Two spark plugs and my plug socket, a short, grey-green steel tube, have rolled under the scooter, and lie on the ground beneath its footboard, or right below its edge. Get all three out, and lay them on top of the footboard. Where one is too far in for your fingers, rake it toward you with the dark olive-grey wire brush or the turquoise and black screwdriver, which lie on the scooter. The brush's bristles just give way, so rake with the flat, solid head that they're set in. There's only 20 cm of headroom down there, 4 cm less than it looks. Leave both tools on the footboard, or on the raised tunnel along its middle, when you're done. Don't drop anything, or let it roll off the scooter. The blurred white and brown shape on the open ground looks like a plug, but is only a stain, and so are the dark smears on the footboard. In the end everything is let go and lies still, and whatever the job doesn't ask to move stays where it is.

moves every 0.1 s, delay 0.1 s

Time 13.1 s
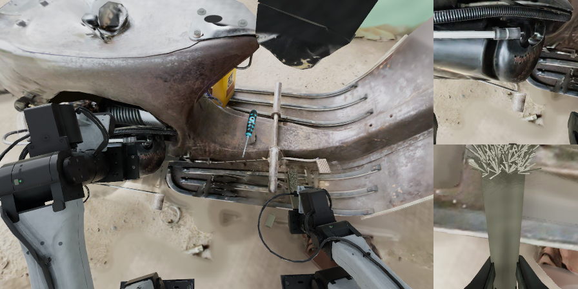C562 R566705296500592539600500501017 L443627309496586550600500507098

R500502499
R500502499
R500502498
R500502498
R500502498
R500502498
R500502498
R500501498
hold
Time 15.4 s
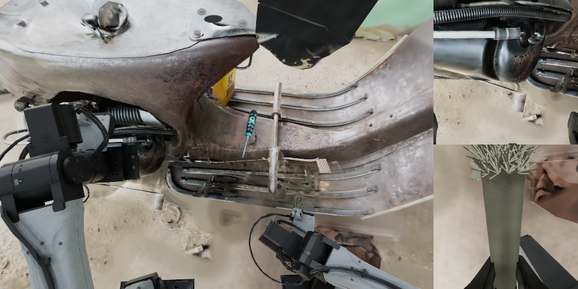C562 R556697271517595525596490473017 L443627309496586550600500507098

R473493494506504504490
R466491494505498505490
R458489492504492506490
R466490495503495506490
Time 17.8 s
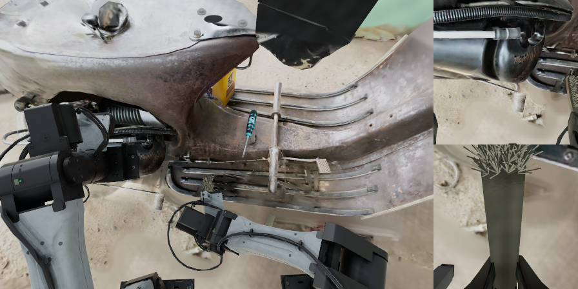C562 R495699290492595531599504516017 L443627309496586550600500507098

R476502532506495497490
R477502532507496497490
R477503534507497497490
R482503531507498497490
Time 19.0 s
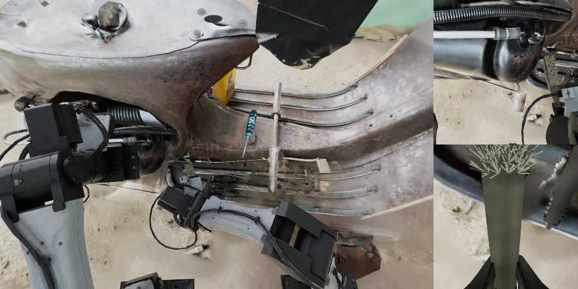C562 R484704303491593535597501522017 L443627309496586550600500507098

R498505513504500498490
R497503512504500499490
R499502511503500498490
R500502510503500497490
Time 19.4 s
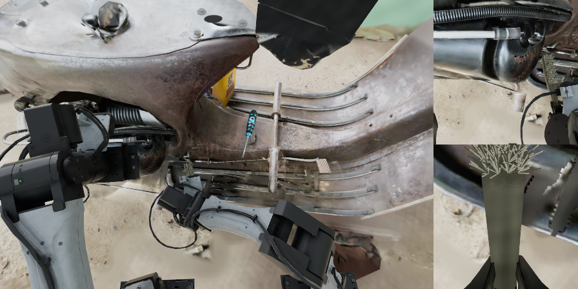C562 R483705304491593535597501522017 L443627309496586550600500507098

R500502510503500497490
R500502510503500498490
R500501509503500498490
R500500506
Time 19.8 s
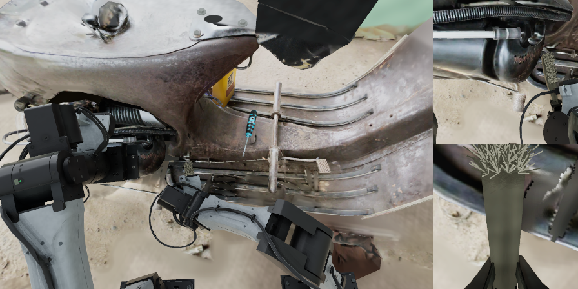C562 R483706306492593537597499523017 L443627309496586550600500507098

R499500504
hold
hold
hold
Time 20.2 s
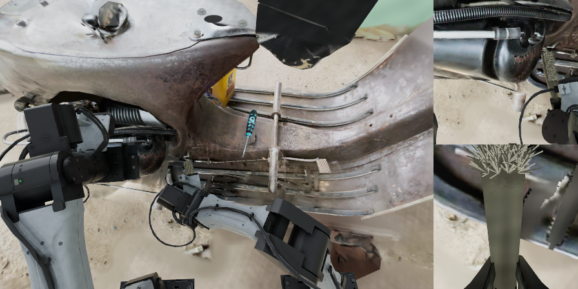C562 R483706307493592538597498523017 L443627309496586550600500507098

hold
R500499500500501500534
R500499500500501501534
R500499500500501501523
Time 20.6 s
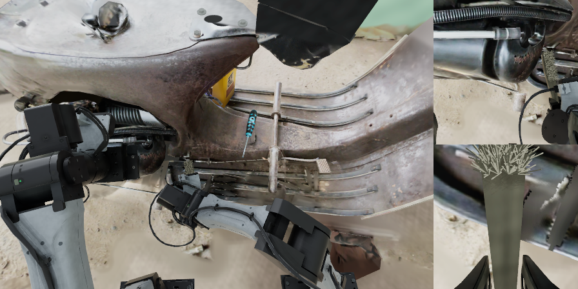C562 R483705307493592539597498523049 L443627309496586550600500507098

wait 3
R502499493
R503497488
R505494481
R507491477
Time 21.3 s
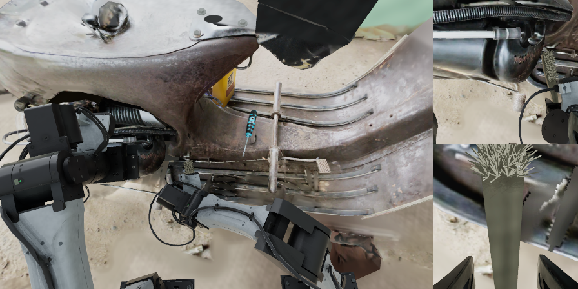C562 R483706307493592538598498521049 L443627309496586550600500507098

R505487474
R504485476
R506488481
R506493487507499501500
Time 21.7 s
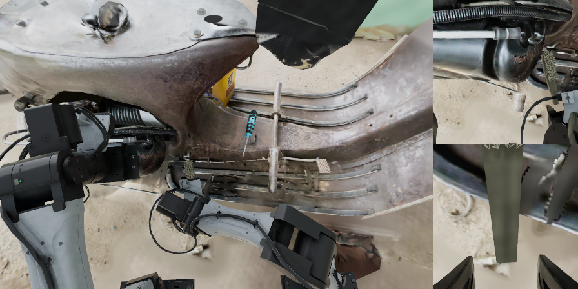C562 R484704301493592538598499521049 L443627309496586550600500507098

R505496491514499502500
R503496492519498503500
R505494494522499503500
R507492497523500502500
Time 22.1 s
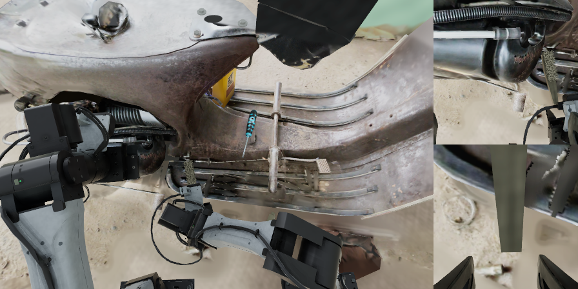C562 R483705300487584553597501523049 L443627309496586550600500507098

R509492497524500502500
R509491497524500502500
R511491496524500501500
R511490496525500500500
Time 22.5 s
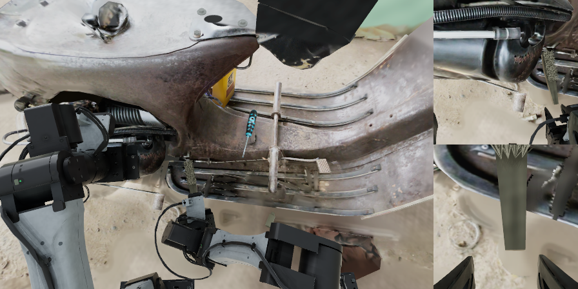C562 R482704300481567571597504523049 L443627309496586550600500507098

R512491495525501499500
R514495492524501497500
R516500491524502495500
R518506492516502491500
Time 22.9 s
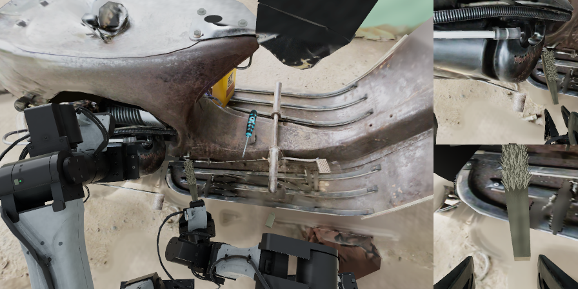C562 R481700300475544586597510523049 L443627309496586550600500507098

R517507494509501489500
R512504495505500491500
R509504494503499493500
R508506493501499494500
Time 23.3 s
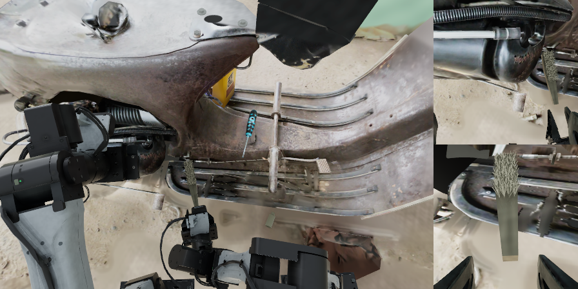C562 R484700300480538590598503521049 L443627309496586550600500507098

R507507493501498495500
R504505494500499496500
R503504497500499497500
R501502498
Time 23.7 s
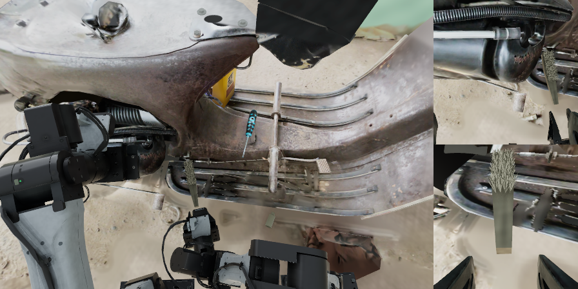C562 R485701299480539590597499522049 L443627309496586550600500507098

hold
hold
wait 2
R498504508504500501500
R496507515509500502500
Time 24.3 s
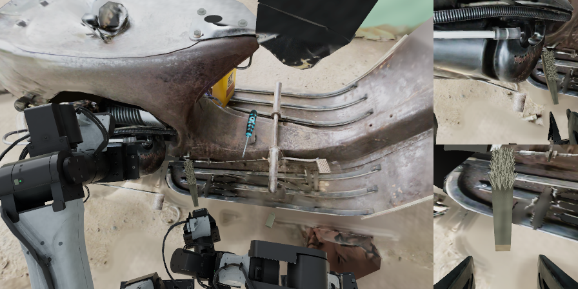C562 R485701299479538590597500523049 L443627309496586550600500507098

R500508514508501498500
R505509515508501494500
R503503519508502497500
R503504520508502497500
